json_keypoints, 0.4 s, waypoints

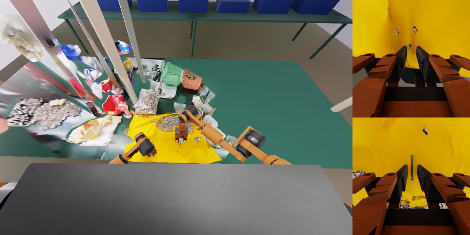R 390 -33 27, 1 0 -100, 2 100 0, 20. L 290 173 16, 0 -1 -100, 18 -98 1, 20. Base. Camera 60 -1 878, 54 0 -84, 0 -100 0
{"right": {"points": [389.1, -33.4, 146.6, 389.6, -52.8, 26.5, 390.3, -13.2, 26.7]}, "left": {"points": [289.7, 174.1, 136.2, 293.7, 153.5, 16.3, 286.5, 192.9, 16.0]}, "base": [0.0, 0.0, 0.000]}

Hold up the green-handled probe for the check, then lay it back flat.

{"right": {"points": [388.0, -33.3, 135.2, 388.7, -53.6, 15.1, 389.3, -12.6, 15.2]}, "left": {"points": [288.7, 176.2, 133.3, 292.7, 154.8, 13.5, 285.5, 195.7, 13.2]}}
